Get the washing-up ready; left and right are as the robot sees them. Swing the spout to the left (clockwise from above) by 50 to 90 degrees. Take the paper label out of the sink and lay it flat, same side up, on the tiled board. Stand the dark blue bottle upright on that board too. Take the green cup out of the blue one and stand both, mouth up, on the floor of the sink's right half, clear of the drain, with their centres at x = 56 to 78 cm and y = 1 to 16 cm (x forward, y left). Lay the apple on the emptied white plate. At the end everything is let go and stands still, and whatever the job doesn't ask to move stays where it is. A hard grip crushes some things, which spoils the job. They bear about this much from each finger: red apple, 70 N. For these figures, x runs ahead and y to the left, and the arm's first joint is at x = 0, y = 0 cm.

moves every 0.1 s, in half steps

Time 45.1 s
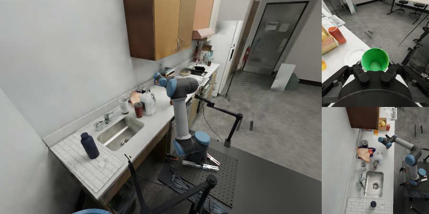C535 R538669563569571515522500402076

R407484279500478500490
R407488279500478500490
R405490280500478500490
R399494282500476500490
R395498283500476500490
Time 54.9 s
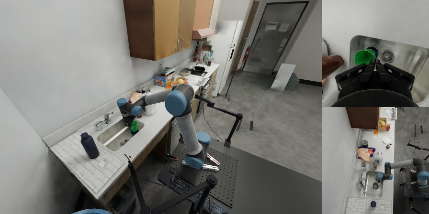C535 R431700458506599516463517409003

hold
R500504500
R500506500
R500506500
R500506500
R500506500
R500506500
R500506500
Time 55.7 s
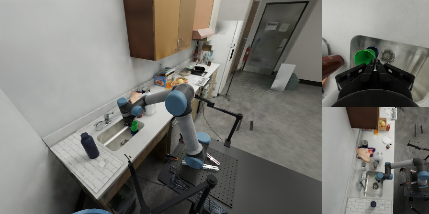C535 R431700458506599516463517409003

R502504500
hold
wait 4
R474498514
R450496528
R403494555
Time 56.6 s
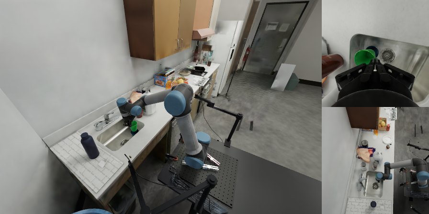C535 R429700460506599516463517409003

R365492575
R365534575
R380574566
R416616547
R448642528
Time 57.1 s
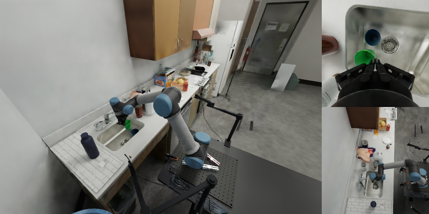C535 R412707469506599516463517409003

R470632517
R485612508
R492586503
R496568501
R498546500
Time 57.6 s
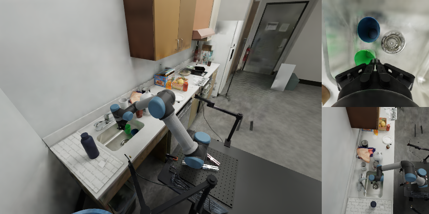C535 R409723471506599516463517409003

R500528500
R500516500500500500521
R500508500500500500521
R500506500500500500521
R500504500500500500521
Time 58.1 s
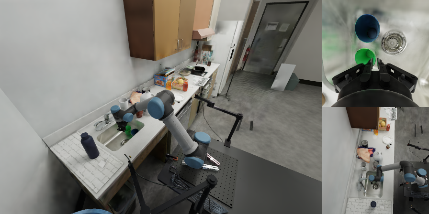C535 R409726471506599516463517409019

R500502500500500500509
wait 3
R499474496
R497448490
R511402478
R522360468
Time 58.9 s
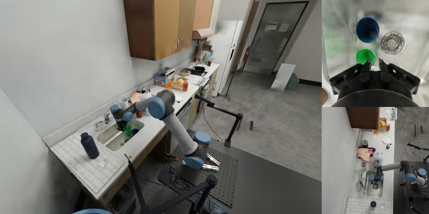C535 R410722470507599515463517409024

R553334462500500500507
R581320460500500500507
R621334472500500500512
R652350486500500500512
R679376506500500502509
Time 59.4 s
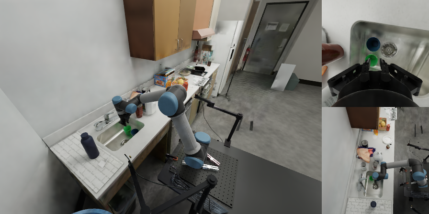C535 R423698465507599515463517409033

R695396522502500502508
R705412532502500502508
R712422539502500500507
R712430550500500500509
R711434560500500500509
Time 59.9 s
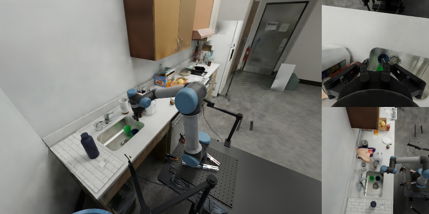C535 R453685470507599516463517409043

R705440577497498496509
R700444592495496493509
R687450614487494484509
R677456631480490477508
R662462650476488471509
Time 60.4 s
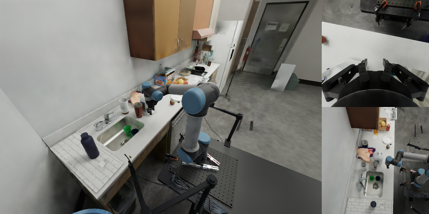C535 R482678485512599511467515407054

R650466666473488468509
R641472677473486466509
R634476684471486466508
R627484691471486466509
R622492694471486466508
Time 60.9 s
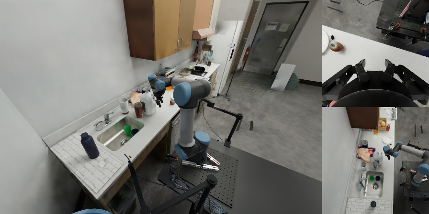C535 R502675511529596499475506403064

R610504700474488459509
R603516703479488455509
R589530707482488448509
R579544709486488445508
R570558698488488447508
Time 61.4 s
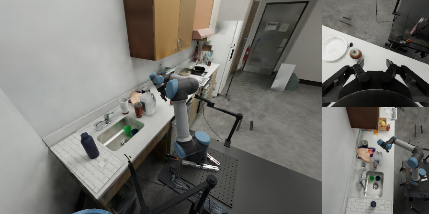C535 R517678541551585491482500402075

R562568685491488451507
R550572646493492465505
R541570611497494478505
R529552573498498488500
R519534544
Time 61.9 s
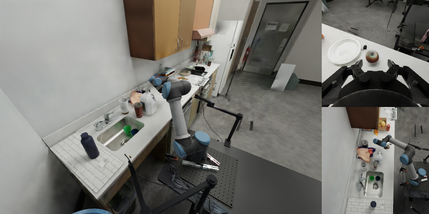C535 R523688562566575491486500401082

R512518525
R508506513
R505502507
R503498504
R502498502
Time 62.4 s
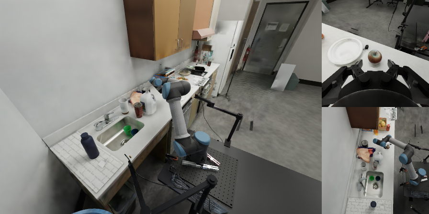C535 R525690564566574490486500401082

hold
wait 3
R516520498
R532542497
R550562495
R563574491
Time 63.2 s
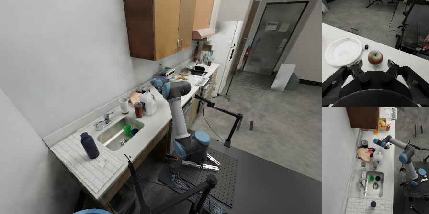C535 R528694564566574490486500401082

R559566491
R553556490
R537538492
R523522495
R514510496500500500460
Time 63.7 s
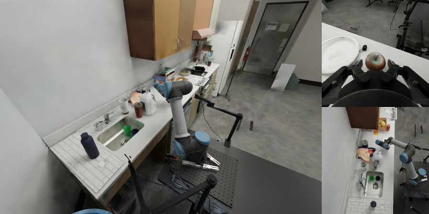C535 R535703563566574490486500401082

R508504499500500500460
R504500499500500500460
hold
R500498500500500500460
R500498498500500500460
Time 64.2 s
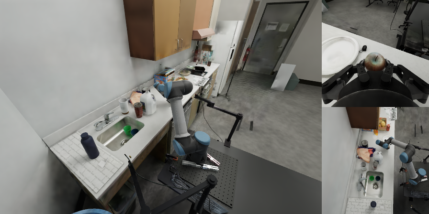C535 R536703563566574490486500401060

R498472500500500500460
R498448500500500500460
R498430500
R498418500
R498434500
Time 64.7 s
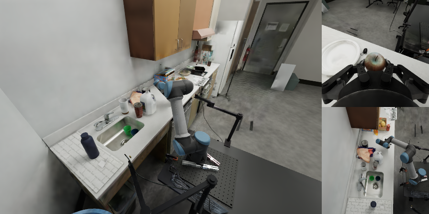C535 R536696563566574490486499401060

R498454500
R498472502
R498486502
R498492502
R498494502
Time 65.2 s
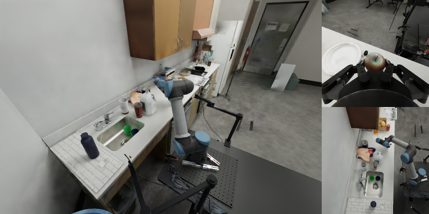C535 R536692563566574490486499401060

R498496502
hold
hold
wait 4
R509502523500496500490
R521502547500492500490
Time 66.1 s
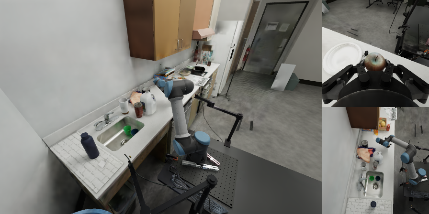C535 R536691564566574491486500401060

R539502583500486500490
R555502611500480500490
R566502634500478500490
R572504645500476500490
R575508651500476498490
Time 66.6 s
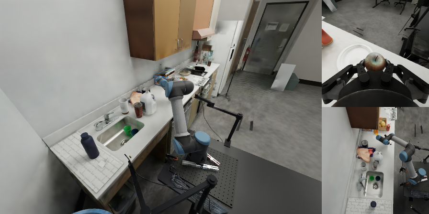C535 R543690580567575498496500400060

R575512653500476498490
R565532628498478498490
R554548603498482498490
R536556567498488500490
R524556541498494500490
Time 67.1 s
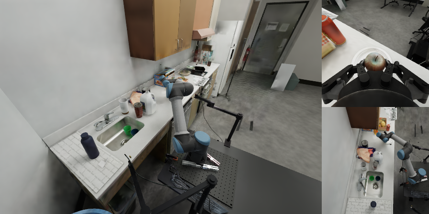C535 R551694598567574504506500400060

R513554522
R508550511
R505540505
R505530503
R504522501500500500523
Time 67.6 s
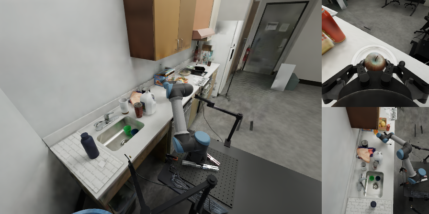C535 R552699600567574505507500400060

R504518499500500500523
R504514499498500500523
R504512497498500498523
R504510497498500498518
R502508498
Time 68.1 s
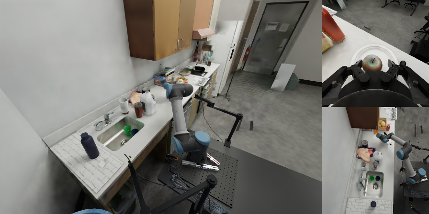C535 R552701600567574505507500400082

R502506500
hold
hold
hold
hold
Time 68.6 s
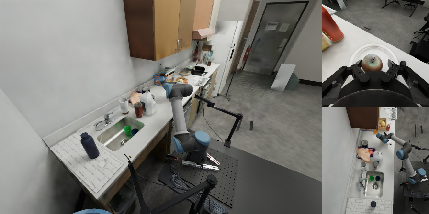C535 R553702600567574504507499400082

R500496500
R500496500
R500496500
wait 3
R484480504
R469464509
R447440508
R426422505
R413412501
R406406496
